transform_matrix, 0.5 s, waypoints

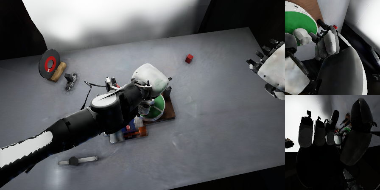R 421 -340 219, 19 19 -96, -82 -51 -26, 35, tips 43 104 69, 46 44 74, 27 74 4, 40 74 -9, 51 73 -27. L 450 -40 98, -35 -37 -86, 74 -68 -1, 31, tips 35 -102 70, 35 -44 71, 12 -75 5, 24 -77 -10, 38 -77 -26. Camera 224 18 640, 42 -7 -90, -16 -99 0
right matrix: 0.538 -0.822 0.186 0.421 -0.840 -0.506 0.194 -0.340 -0.065 -0.261 -0.963 0.219; gripper: 0.035; thumb: 0.043 0.104 0.069; index: 0.046 0.044 0.074; middle: 0.027 0.074 0.004; ring: 0.040 0.074 -0.009; little: 0.051 0.073 -0.027
left matrix: 0.578 0.737 -0.351 0.450 0.636 -0.676 -0.373 -0.040 -0.512 -0.008 -0.859 0.098; gripper: 0.031; thumb: 0.035 -0.102 0.070; index: 0.035 -0.044 0.071; middle: 0.012 -0.075 0.005; ring: 0.024 -0.077 -0.010; little: 0.038 -0.077 -0.026

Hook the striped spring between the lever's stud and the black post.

right gripper: 0.040; thumb: 0.043 0.103 0.069; index: 0.046 0.045 0.074
left matrix: 0.588 0.763 -0.268 0.471 0.619 -0.638 -0.458 -0.009 -0.521 0.103 -0.847 0.169; gripper: 0.037
